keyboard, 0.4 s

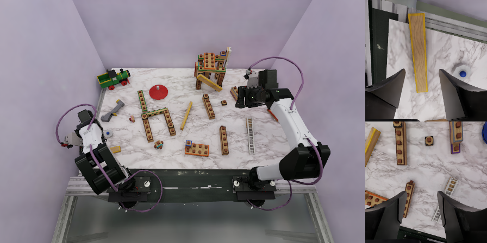R 313 729 510, -22 78 58, 96 8 25, 61. L -404 872 324, -47 88 -8, -23 -3 97, 64. Camera 939, 2 87 48, 100 -2 0

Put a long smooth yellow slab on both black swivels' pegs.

R> x1 L> d1
